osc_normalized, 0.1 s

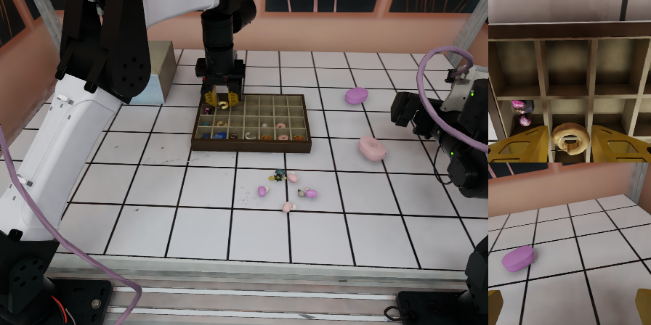R 362 -337 101, 97 -11 -23, -13 -98 -11, 93. L 434 74 52, 1 -1 -100, 0 -100 1, 24. Camera -151 4 468, 69 3 -72, 3 -100 -1

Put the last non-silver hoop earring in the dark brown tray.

[0.000, 0.000, 0.000, 0.000, 0.000, 0.000, -1.00, 0.000, 0.001, 0.002, 0.000, 0.000, -0.003, 0.51]
